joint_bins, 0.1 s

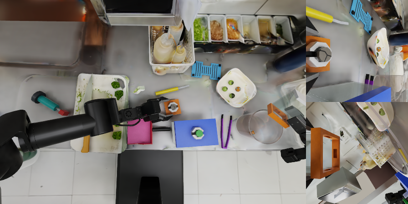R joints 56 -60 -34 -90 89 -10 -66, 323 -473 211, 71 71 3, -56 53 64, 64. L joints -56 36 -103 -98 51 4 -2, 359 -82 38, 20 -84 -50, -97 -23 0, 61. Camera 293 -6 707, 14 -1 -99, 0 -100 1

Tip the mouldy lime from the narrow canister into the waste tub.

128 128 128 127 127 128 128 128 128 128 128 128 128 128 128 150
